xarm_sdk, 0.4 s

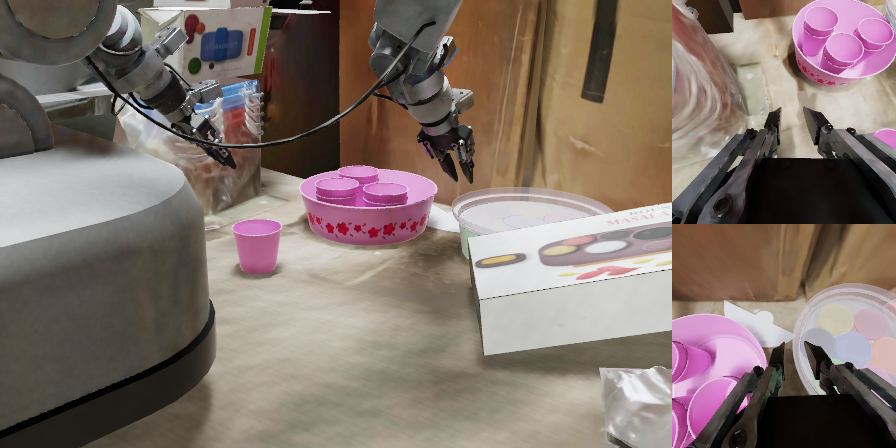R 614 -135 114, 58 -1 -82, 8 -99 7, 29. L 357 188 130, 62 -11 -77, -14 -99 3, 30. Camera -413 -821 451, 68 66 -33, 69 -72 0
right.set_servo_cartesian([613.6, -135.5, 113.7, 175.4, -35.1, 7.4])
right.set_gripper_position(240)
left.set_servo_cartesian([356.6, 187.6, 130.1, 177.8, -39.3, -6.5])
left.set_gripper_position(253)

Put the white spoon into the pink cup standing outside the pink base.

right.set_gripper_position(247)
left.set_servo_cartesian([314.8, 216.0, 96.7, 179.6, -39.4, -11.3])
left.set_gripper_position(250)
